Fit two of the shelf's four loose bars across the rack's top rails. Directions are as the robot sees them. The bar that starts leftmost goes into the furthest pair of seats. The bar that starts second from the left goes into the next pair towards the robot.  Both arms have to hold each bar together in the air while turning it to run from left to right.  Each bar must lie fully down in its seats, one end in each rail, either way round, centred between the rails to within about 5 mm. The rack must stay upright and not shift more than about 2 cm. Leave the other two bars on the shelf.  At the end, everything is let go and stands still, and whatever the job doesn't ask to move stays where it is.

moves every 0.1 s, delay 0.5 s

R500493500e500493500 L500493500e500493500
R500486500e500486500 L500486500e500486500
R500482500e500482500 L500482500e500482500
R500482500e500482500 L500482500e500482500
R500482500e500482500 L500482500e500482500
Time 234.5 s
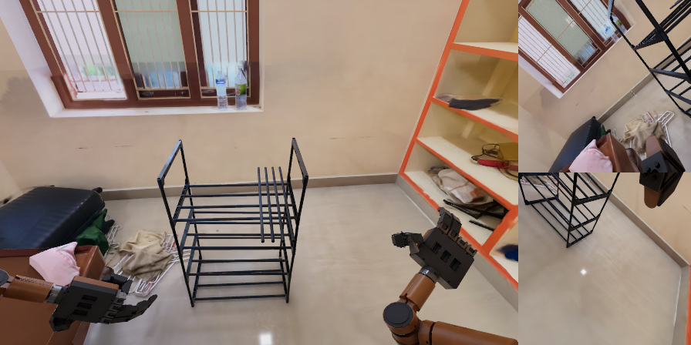C534 R633666391487571570401496486150e631636282 L377695369472538588596506528151e362641274 E500534

R500483500e500483500 L500483500e500483500
R500483500e500483500 L500483500e500483500
R500482500e500482500 L500482500e500482500
R500482500e500482500 L500482500e500482500
R500482500e500482500 L500482500e500482500
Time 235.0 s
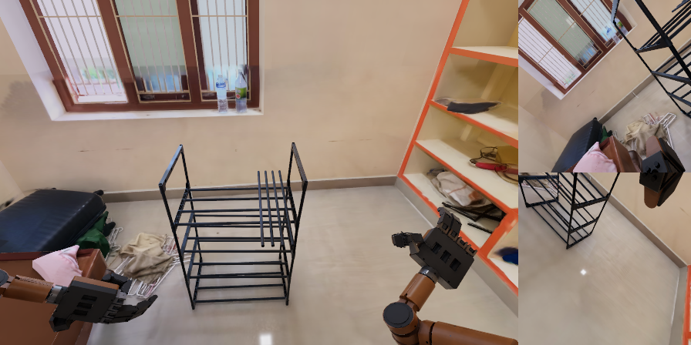C534 R630664395487571570401496485150e628634286 L374693371472538588596506528151e360639276 E500534

R500482500e500482500 L500482500e500482500
R500482500e500482500 L500482500e500482500
R500483500e500483500 L500482500e500482500
R500483500e500483500 L500483500e500483500
R500482500e500482500 L500483500e500482500
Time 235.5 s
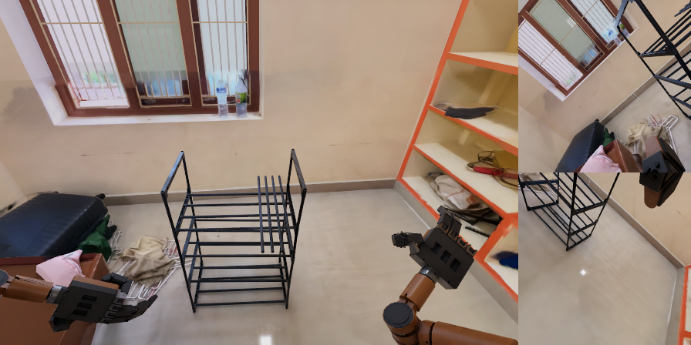C533 R629661397486571570401496485150e629632289 L374690371471538588595506529151e361636277 E500534

R500482500e500482500 L500482500e500482500
R501482500e500482500 L500482500e500482500
R501482500e500482500 L500482500e500482500
R500482500e500482500 L500482500e500483500
R500485500e500485500 L500485500e500486500
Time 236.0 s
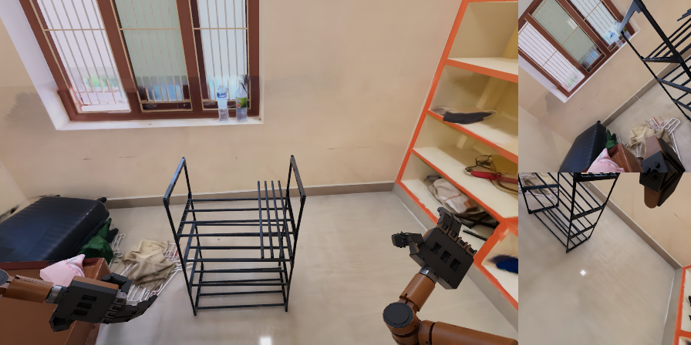C534 R631668390486571570401496485150e630638281 L376697365471538588596506529151e362643270 E500534

R500492500e500492500 L500492500e500492500
R500498500e500498500 L500498500e500498500
Re500500500 Le500500500
Re500500500 Le500500500
Re500500500 Le500500500
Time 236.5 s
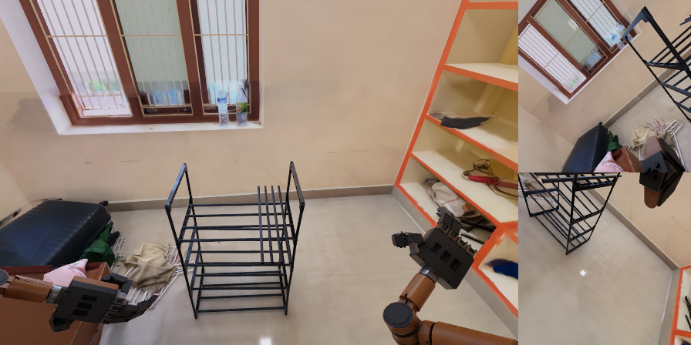C535 R633663391487571570401496486150e631635282 L377693368472538588596506528151e363639273 E500534

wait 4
L502500500e500500500
L506503500499502501500e501499501
L512508499498504502500e502499503
L518511498498505503500e503499502
L524514496498506504500e504499502
L529517495497508506500e505499504
L532519493497510507500e506499506
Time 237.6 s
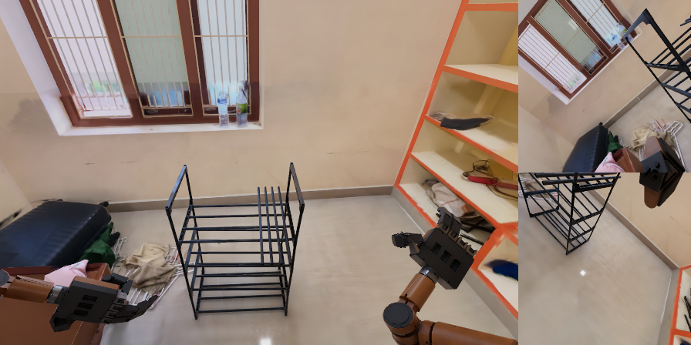C535 R633664391487571570401496486150e631635282 L377694368472538588596507527151e363640273 E500534

L535520492498512508500e506498506
L537521490498514509500e505498507
L538521488499515510500e505498507
L539521487501516511500e506498506
L538519485502518512500e506497507
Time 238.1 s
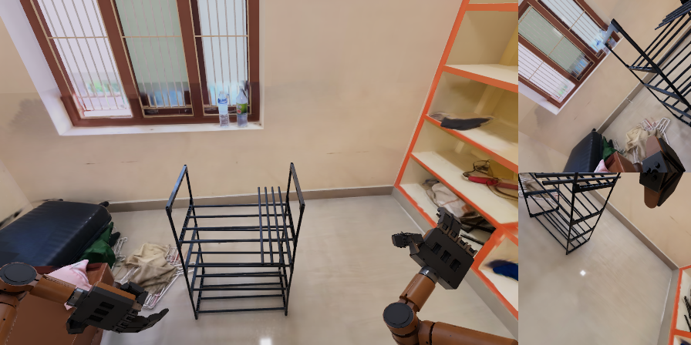C535 R633664391487571570401496486150e631635282 L389702365480541589598516515151e365639275 E500534

L537518485504519513500e505497508
L536516485506521513500e504496508
L534513485508522513500e503496508
L532511487510523513500e503496509
L531509487511525513500e503495509
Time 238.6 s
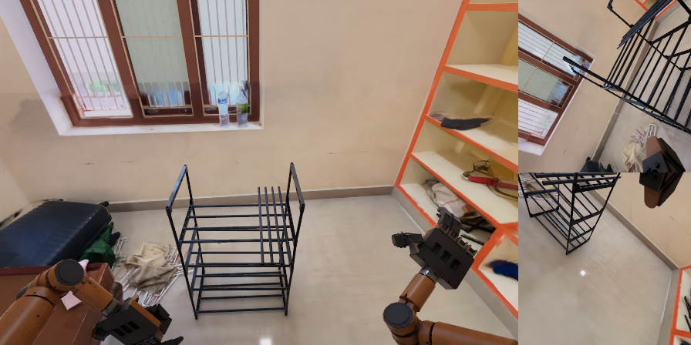C535 R633664391487571570401496486150e631635282 L409714359497539592593535488151e368638278 E500534

L530506488513525512500e502495510
L530502489515526511500e500495510
L529500489516526510500e499494510
L530498488517527508500e499494510
L530496486517528507500e498494511
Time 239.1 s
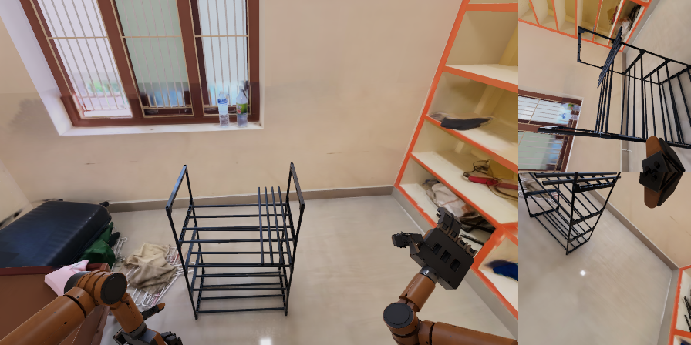C535 R633664391487571570401496486150e631635282 L427722351527528592570560461151e370636283 E500534

L529494485516527506500e498493512
L529493483516528505500e498493512
L528493480516528504500e497493511
L525493477515527502500e496493511
L523493474515527501500e495493512
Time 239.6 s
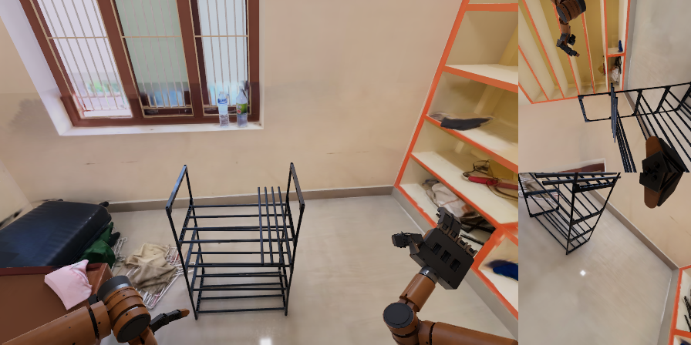C535 R633664391487571570401496486150e631635282 L444723345566510574534584458151e370634288 E500534

L519494472513526501500e496493512
L516495471511524501500e497493511
L512496471510522501500e498493511
L509497470509521500500e497493510
L506497473508519500500e497494509
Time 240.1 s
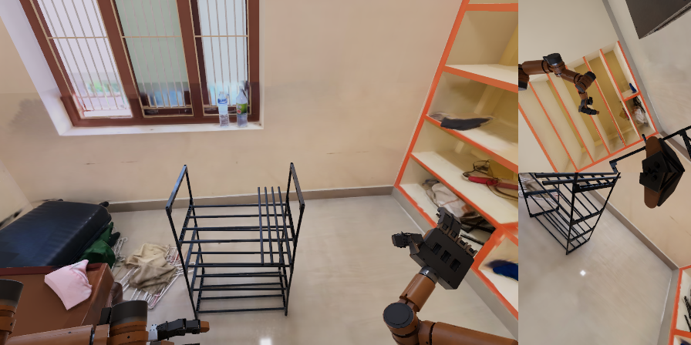C535 R633664391487571570401496486150e631635282 L459719334595499532510596475151e368630294 E500534

L503498476506517501500e498494508
L502499479505514500500e498495507
L500500483504511500500e499496505
L499500487503508500500e499497504
L499499494501504500500e499498502
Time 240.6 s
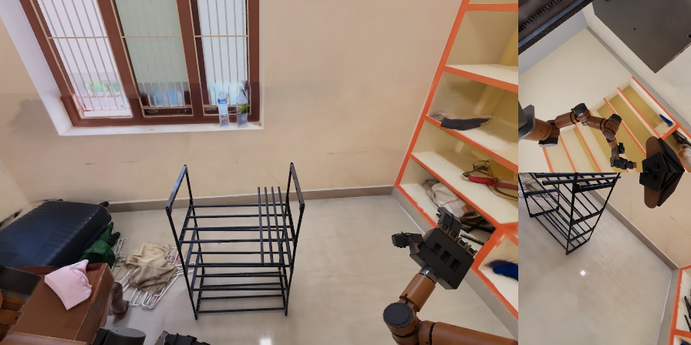C535 R633664391487571570401496486150e631635282 L466717318599497488502600492151e366627300 E500534

L500500498e500499501
hold
hold
hold
hold
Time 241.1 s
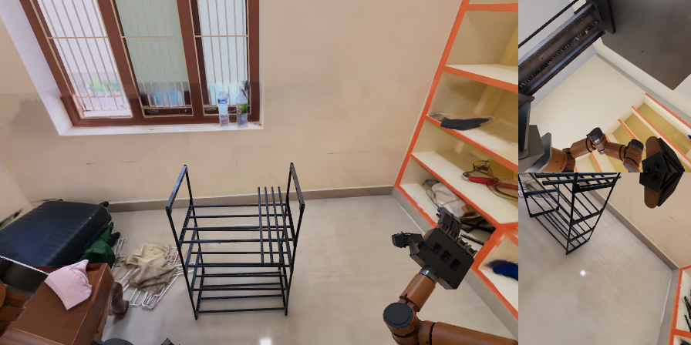C535 R633664391487571570401496486150e631635282 L466717308594499467501600500151e366625303 E500534

R498499502e500499501
R493499506499498501500e500499503
R486498512499495501500e501498504
R480497517498493502500e500498506
R473496522497491502500e499497508
R465494525497489502500e499496512
R458492527497487502500e499495513
R450490528497484502500e499494514
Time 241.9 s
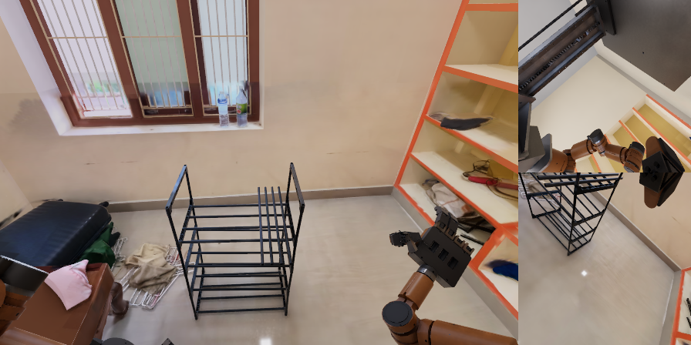C535 R631664393485571569402495483150e631635283 L466717308594500466500600500151e366625303 E500534

R444487527496482501500e499493516
R439485526496481500500e499492517
R434482522497479499500e497491519
R429480517497477498500e498490519
R426478511497476496500e498489520
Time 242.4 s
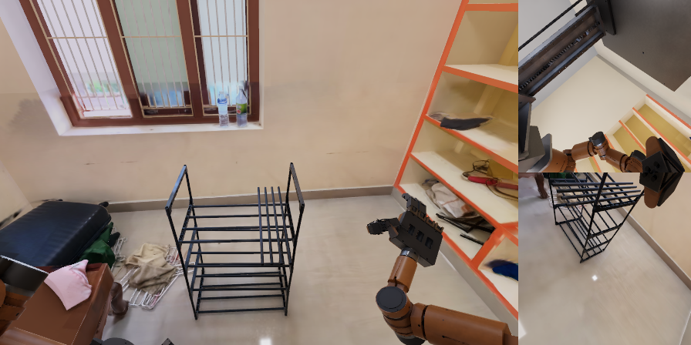C535 R611662406468574559408490463150e630633289 L466717308594500466500600500151e366625303 E500534

R424477504498476495500e497488521
R424476496498475494500e497487521
R425477488499473491500e498486520
R428478480500473490500e498486520
R433480473501473489500e498485520
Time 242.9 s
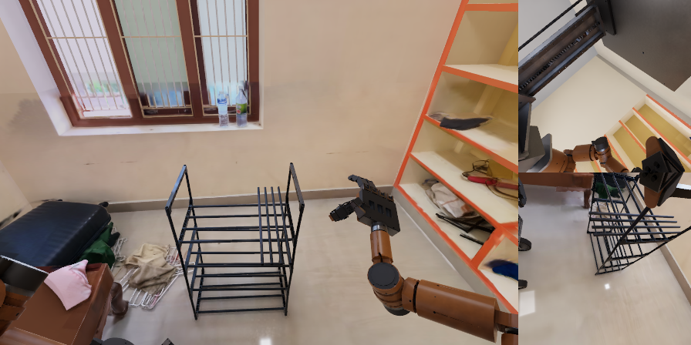C535 R575654418450579536429487430150e629628298 L466717308594500466500600500151e366625303 E500534

R438482467501473489500e498484519
R446486462502473487500e498483518
R454489458503474486500e499483517
R462492454504474486500e499483517
R470496453504474486500e499483516
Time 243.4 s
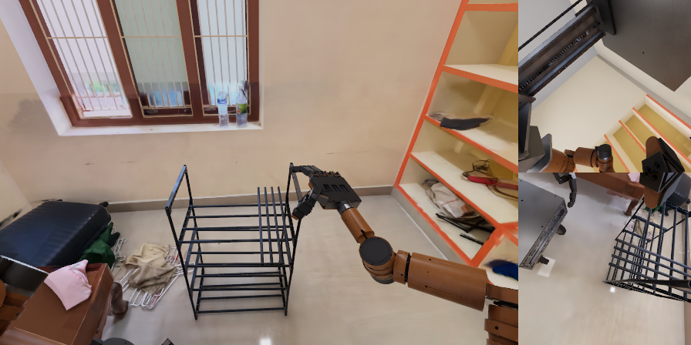C535 R534643411453588508470493405150e628621309 L466717308594500466500600500151e366625303 E500534

R479500455505476485500e499483514
R486502455505477485500e499483514
R493504456505478486500e500484512
R498506458505479486500e499485511
R504507465506481486500e499485511
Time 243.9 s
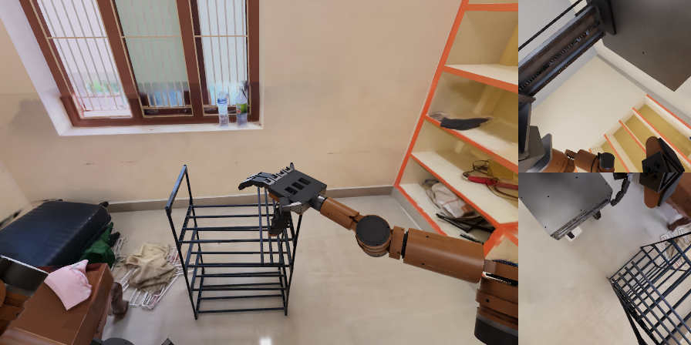C535 R508638388478597493521498402150e627613319 L466717308594500466500600500151e366625303 E500534

R508506469505483488500e500486509
R511507471504484489500e501487508
R512507476503486490500e500488507
R512506480503488491500e499489506
R511504484503490492500e499491505
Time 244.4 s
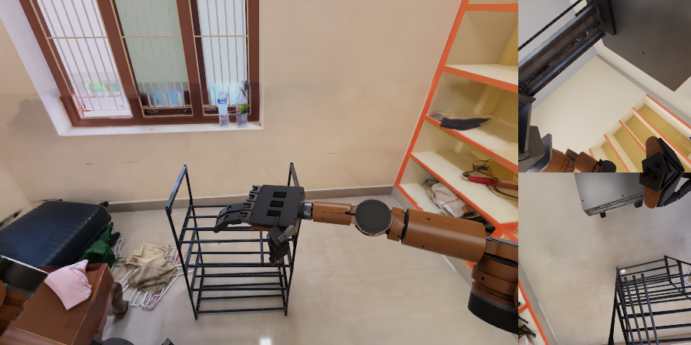C535 R503640364508600500559495419150e627604326 L466717308594500466500600500151e366625303 E500534

R510504488502492494500e499493503
R507502493502494496500e500495502
R505501496501497498500e500497501
R501500499e500499500
hold
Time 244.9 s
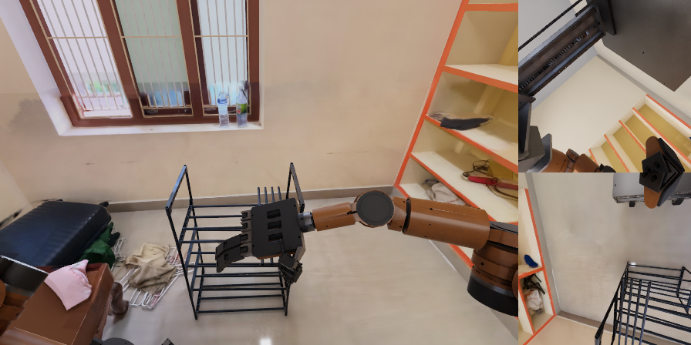C535 R509644350526596511577486438150e627598329 L466717308594500466500600500151e366625303 E500534

hold
hold
hold
B504497501
B509494504
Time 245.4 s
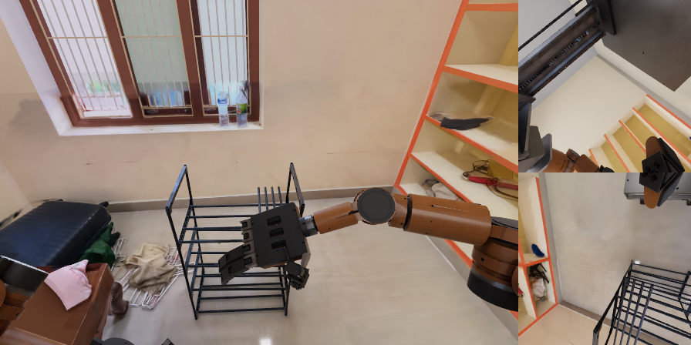C535 R511645347530594515581484443150e627596331 L466717308594500466500600500151e366625303 E500534

B513492506
B516490507
B518489508
B518488509
B518488510
B518488510
B518488510
B518488510
B518488510
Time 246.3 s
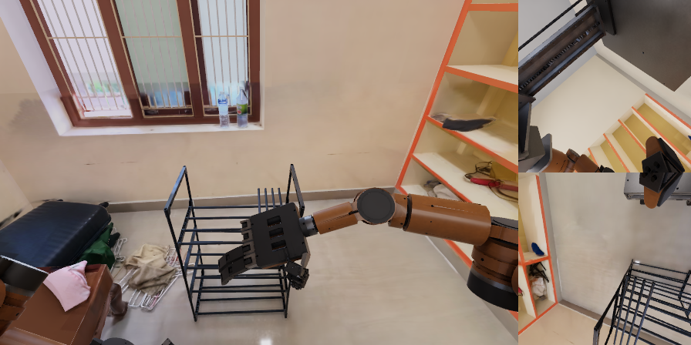C533 R507644348530594516581484444150e623595332 L462716309594500467500600500151e361623303 E500534

B518488511
B518488511
B518488511
B519488511
B519488510
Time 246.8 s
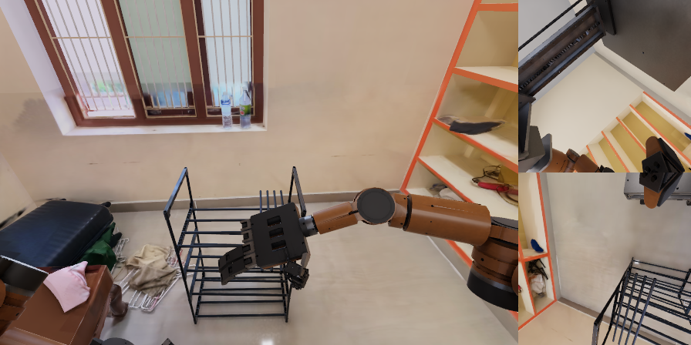C534 R510646348530594515581484443150e625597331 L465718309594500466500600500151e364626304 E500534

B519489510
B518489510
B518489510
B518488511
B518488511
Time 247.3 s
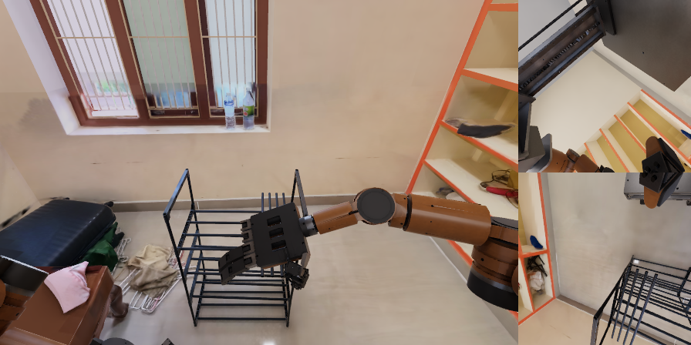C534 R509648349530594515580484443150e625599332 L464719310594500466500600500151e363627306 E500534

B518488511
B518488511
B518488510
B518488510
B518488511
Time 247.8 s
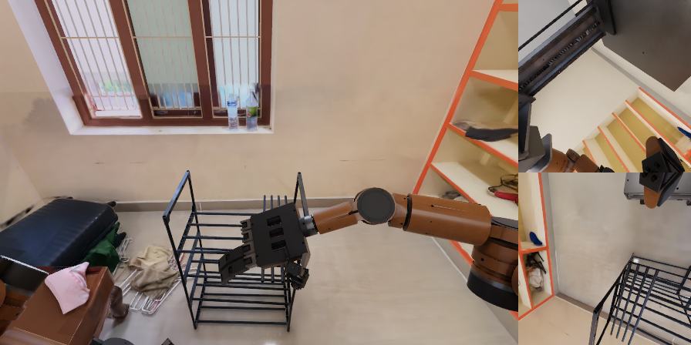C534 R513646352530594516581484444150e629597336 L469718312595500468500600500151e368626306 E500534

B518488510
B518488510
B518488511
B518488511
B518488511
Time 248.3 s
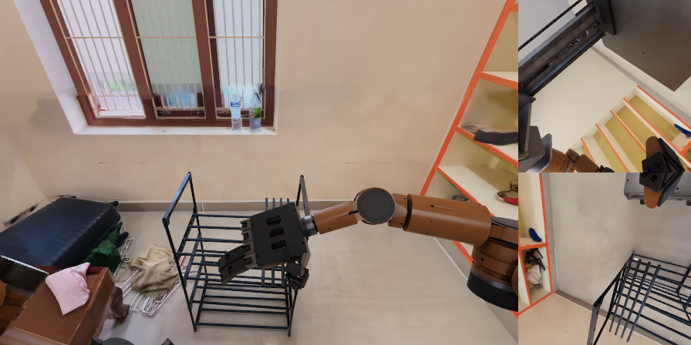C533 R508642355530594516581484444150e624593339 L463713316594500467500600500151e362621310 E500534

B518488510
B518488510
B518488511
B518488510
B518488510
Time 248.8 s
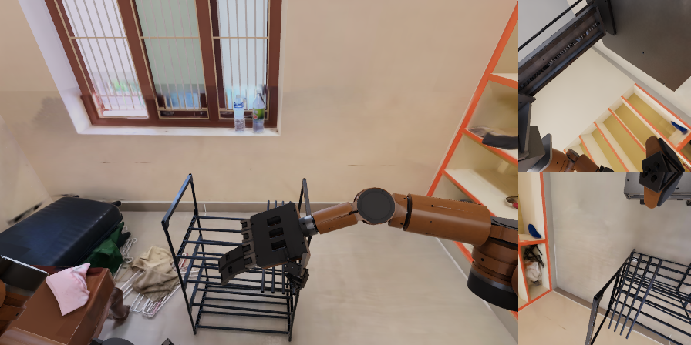C533 R510646351530594516581484444150e625597336 L465718311595500468500600500151e364625305 E500534

B518488511
B518488511
B518488511
B518488511
B518488510
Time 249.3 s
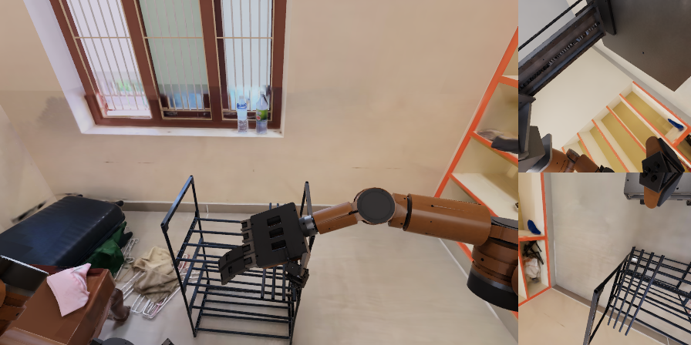C534 R510646351530594516581484444150e626597335 L465718312594500467500600500151e365626306 E500534

B518488510
B518488510
B518488510
B518488511
B519488511
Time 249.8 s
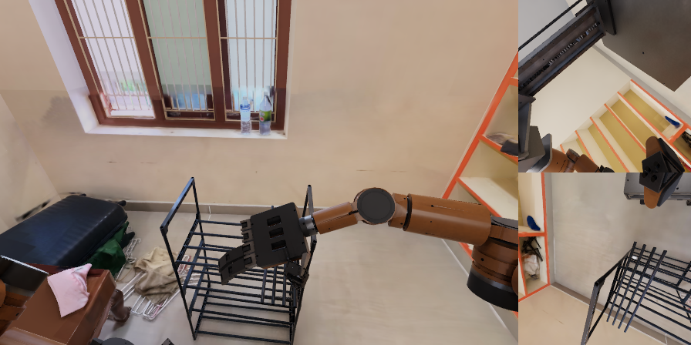C534 R508646349530594515581484443150e624597333 L463718310594500467500600500151e362625305 E500534

B518488511
B518488511
B518488510
B518488510
B518488510
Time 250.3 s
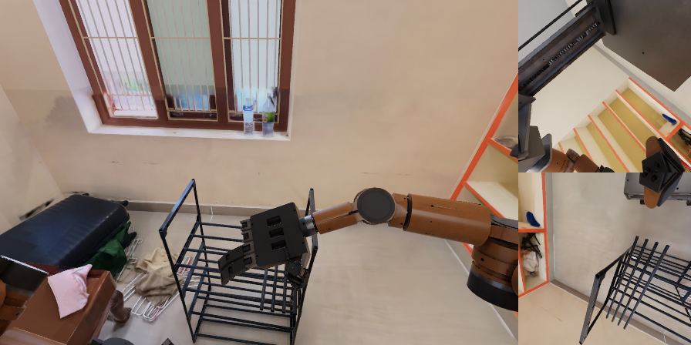C534 R511647349530594516581484444150e627598334 L467718310595500467500600500151e366626304 E500534

B518488510
B518488511
B518488511
B518488511
B518488511
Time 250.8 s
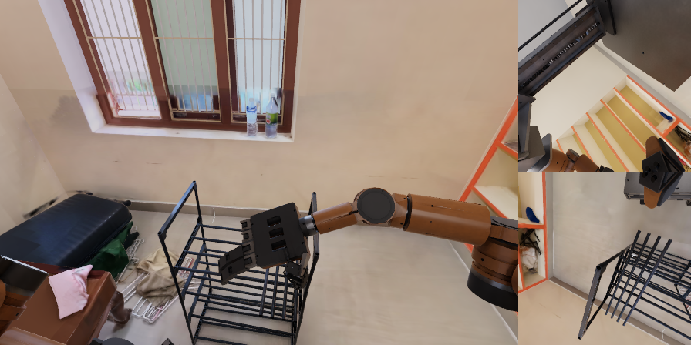C534 R510645351530594516581484444150e625596334 L465717311594500467500600500151e364625306 E500534

B518488510
B518488510
B518488511
B518488510
B518488511
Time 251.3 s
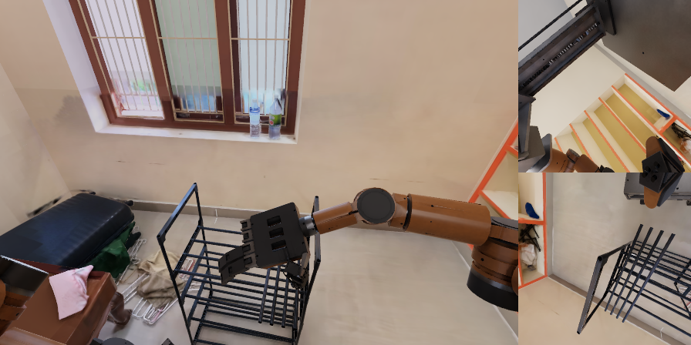C534 R512648350530594515581484443150e627598333 L467719311594500466500600500151e366627306 E500534

B518488511
B518488511
B518488511
B518488510
B518488510
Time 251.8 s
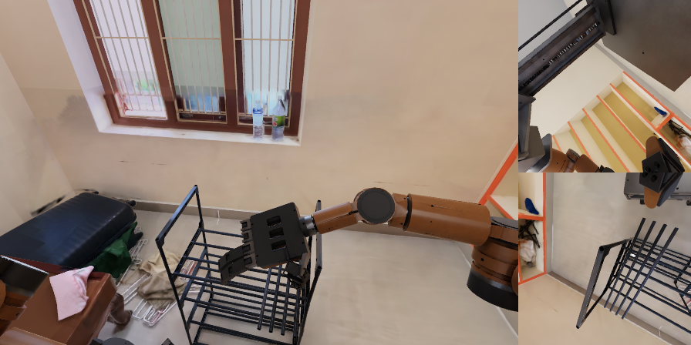C534 R515642353530594516582484445150e630593338 L470714313595500468500600500151e370622306 E500534

B518488510
B518488510
B518488511
B518488511
B518488511
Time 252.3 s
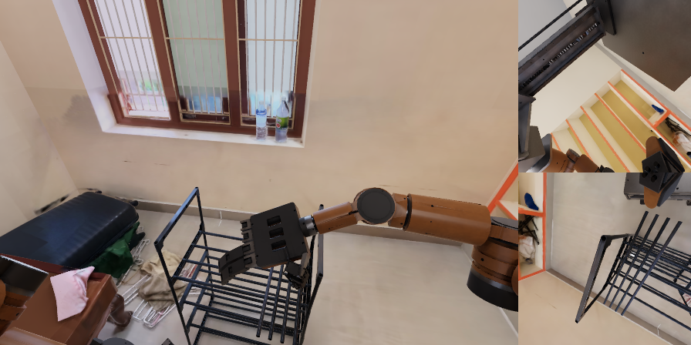C534 R512645350530594516581484444150e628596335 L467717311595500467500600500151e366625305 E500534

B518488511
B518488510
B518488510
B518488510
B518488510
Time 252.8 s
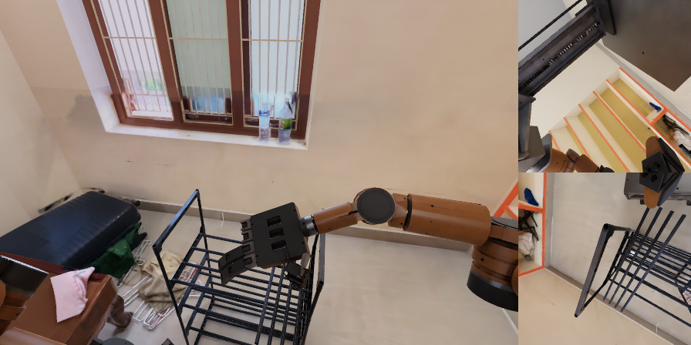C533 R510645350530594516582484445150e626596336 L466717311595500468500600500151e365625304 E500534

B517488510
B517488511
B517488511
B518488511
B518488511
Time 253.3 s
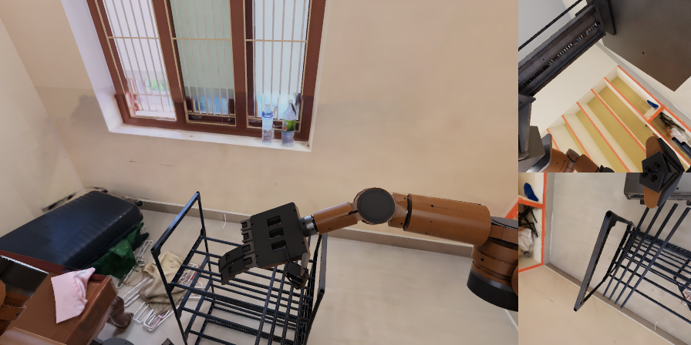C533 R511642353530594516581484444150e627593337 L467714313595500467500600500151e366621307 E500534

B518488510
B518488510
B518488510
B518487510
B518487511
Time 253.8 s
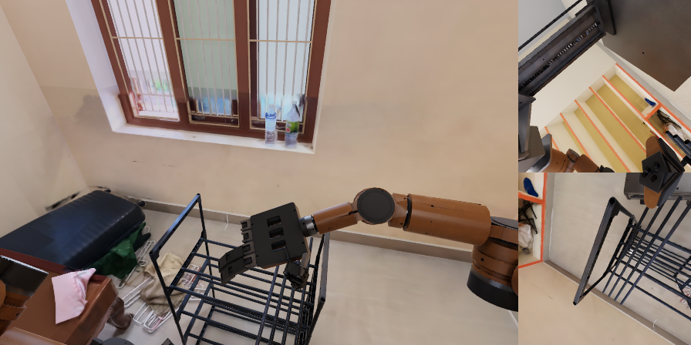C535 R511647350530594516581484444150e626598334 L466719310595500467500600500151e365627304 E500534

B518487511
B518488511
B518488511
B518488511
B517488510
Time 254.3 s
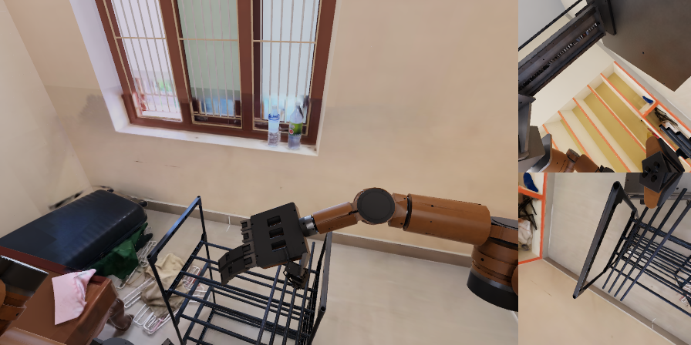C533 R510644349530594516581484444150e626595333 L465715309594500467500600500151e365623304 E500534

B517488510
B517488510
B518488510
B518488511
B518488511
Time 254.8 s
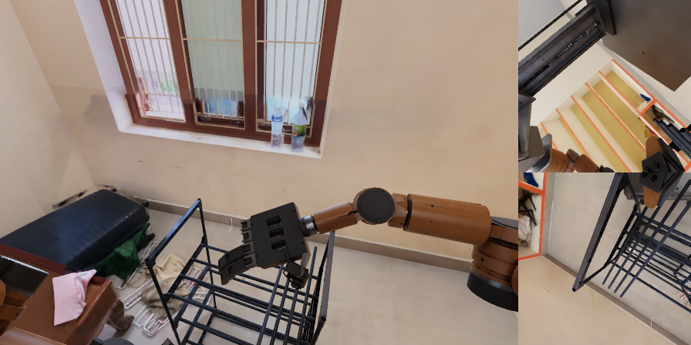C534 R511646350530594516581484444150e627597334 L466718310594500467500600500151e365626304 E500534

B518488511
B518488511
B518488510
B518487510
B517487510
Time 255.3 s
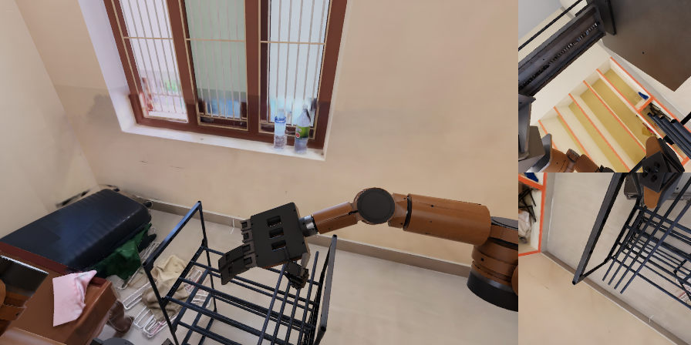C534 R512644347530594516581484444150e628595331 L467716307594500467500600500151e367624301 E500534

B517487510
B517488511
B513491508
B509493506
B505496504
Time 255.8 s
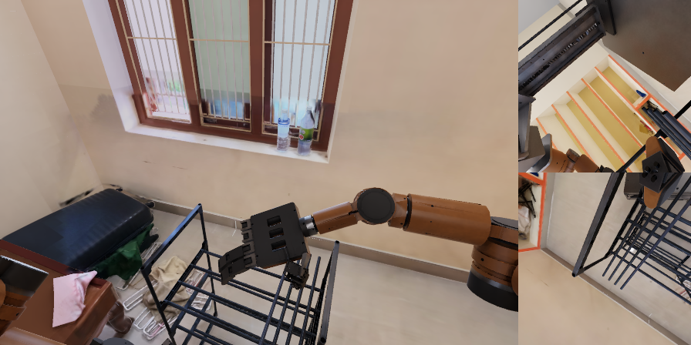C534 R510645350530594515581484443150e626596333 L466717310594500467500600500151e365625305 E500534

hold
hold
hold
hold
hold
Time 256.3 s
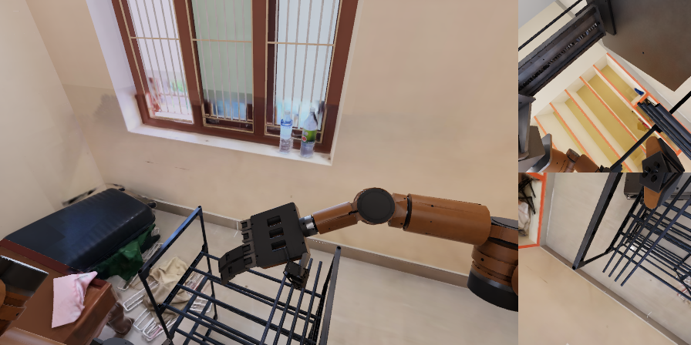C534 R511645351530594516581484444150e627596335 L467716311595500467500600500151e366624305 E500534

E460581
E460581
E484538
E499506
hold
hold
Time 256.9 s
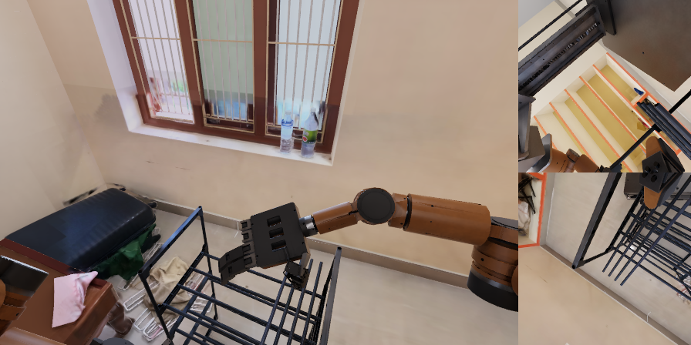C534 R511645351530594516581484444150e627596335 L467716311595500467500600500151e366624305 E499535

R501502500500500499460 L505500504500500500460
R501504500500500499460 L510501508501500500460
R500508500500500500460 L518503516501500500460
R500511500500500500460 L526505522500500500460
R501511500500500500474e499514492 L526503522500500499470
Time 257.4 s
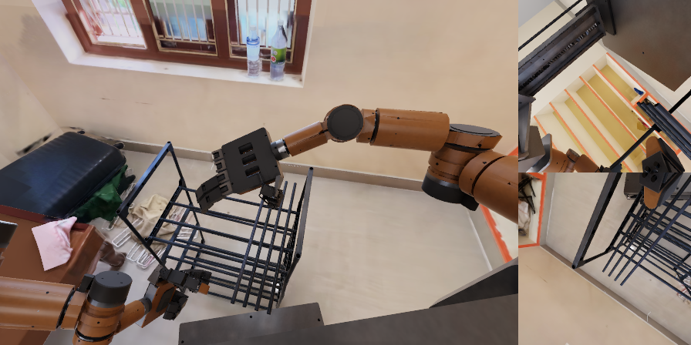C549 R495640348527594519588484455150e612591348 L456712303598500480500600500151e358620284 E492550

R501509500500500500475e499514492 L522503518500500499470
R500506500 L515502513
R500504500 L509501508
L504500504
L502499501
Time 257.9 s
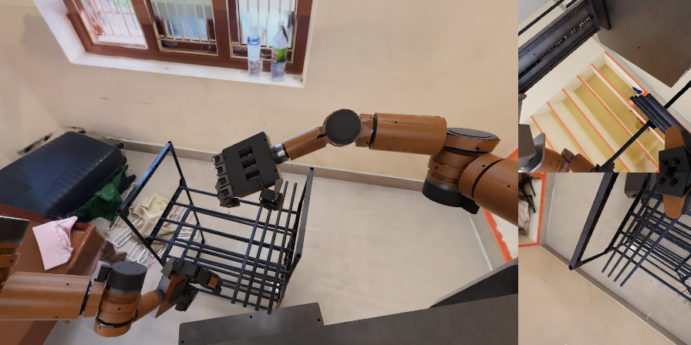C549 R496644349528594520588483455058e612593347 L465714311598500480500600500056e365620286 E492550

hold
hold
hold
hold
L503500500
